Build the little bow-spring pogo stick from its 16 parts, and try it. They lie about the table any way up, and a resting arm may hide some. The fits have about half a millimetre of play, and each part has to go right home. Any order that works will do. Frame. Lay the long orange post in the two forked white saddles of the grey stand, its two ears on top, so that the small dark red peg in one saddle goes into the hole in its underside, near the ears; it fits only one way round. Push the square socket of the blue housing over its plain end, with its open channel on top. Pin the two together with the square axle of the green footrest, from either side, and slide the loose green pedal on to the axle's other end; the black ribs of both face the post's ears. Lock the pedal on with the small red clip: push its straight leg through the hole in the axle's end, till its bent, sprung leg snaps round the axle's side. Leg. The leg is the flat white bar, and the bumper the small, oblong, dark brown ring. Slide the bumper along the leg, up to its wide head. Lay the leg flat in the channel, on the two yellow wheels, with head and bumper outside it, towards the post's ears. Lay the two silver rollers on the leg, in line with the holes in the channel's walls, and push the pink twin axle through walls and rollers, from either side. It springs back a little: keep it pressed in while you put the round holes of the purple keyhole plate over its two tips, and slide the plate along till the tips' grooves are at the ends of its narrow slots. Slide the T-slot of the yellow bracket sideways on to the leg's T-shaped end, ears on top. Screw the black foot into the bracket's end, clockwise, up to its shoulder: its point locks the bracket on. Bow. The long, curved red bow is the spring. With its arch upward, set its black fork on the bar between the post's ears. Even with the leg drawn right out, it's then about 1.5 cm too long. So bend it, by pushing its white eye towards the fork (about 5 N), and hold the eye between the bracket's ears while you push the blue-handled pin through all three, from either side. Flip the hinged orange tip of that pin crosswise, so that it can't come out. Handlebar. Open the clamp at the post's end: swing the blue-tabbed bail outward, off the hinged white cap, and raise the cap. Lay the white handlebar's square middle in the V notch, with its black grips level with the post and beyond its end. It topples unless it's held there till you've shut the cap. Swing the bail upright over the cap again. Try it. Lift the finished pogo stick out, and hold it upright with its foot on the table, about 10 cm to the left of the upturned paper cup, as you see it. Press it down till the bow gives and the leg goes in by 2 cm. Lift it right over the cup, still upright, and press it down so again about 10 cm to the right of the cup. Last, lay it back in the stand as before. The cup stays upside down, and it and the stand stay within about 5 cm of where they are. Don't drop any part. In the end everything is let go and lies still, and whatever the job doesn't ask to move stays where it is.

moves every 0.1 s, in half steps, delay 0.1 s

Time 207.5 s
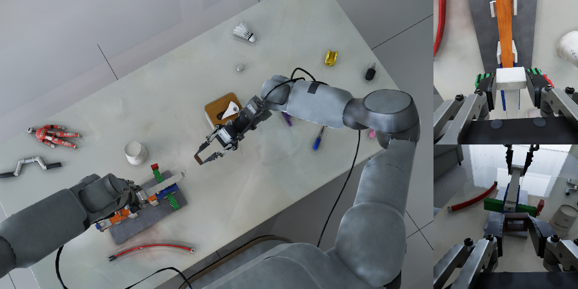C576 R486799313421534449443494582031e598715314 L447806285525596513450501587034e395662235

R499510487488508502490
R491510492493506501490e503528482
R491506492494506504490e505530478
R492508492492506503490
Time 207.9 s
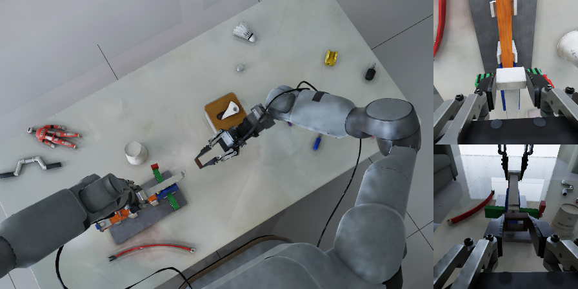C576 R485801310418529450448499585031e600719311 L447806285525596513450501587034e395662235

R494508493493506501490
R493504495
Re503514488
Re502512490
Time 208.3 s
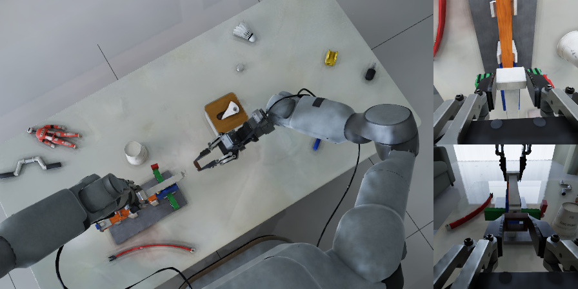C576 R485802310417527452450501587031e600721309 L447806285525596513450501587034e395662235

hold
hold
hold
L500500500502500494490
L500500500505498489490
